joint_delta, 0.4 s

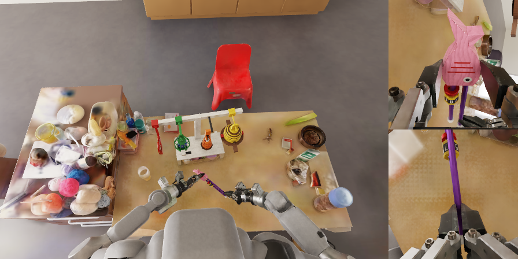R joints -94 31 26 116 36 -23 -32, 293 -159 175, 29 68 -67, 78 -57 -24, 7. L joints 57 -47 18 -115 -112 6 -23, 384 -33 209, 50 -71 -50, 19 -47 86, 42. Camera 32 10 1451, 46 -1 -89, -4 -100 -1

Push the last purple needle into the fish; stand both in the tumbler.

R527492474505513492517493 L500500500500500500501458
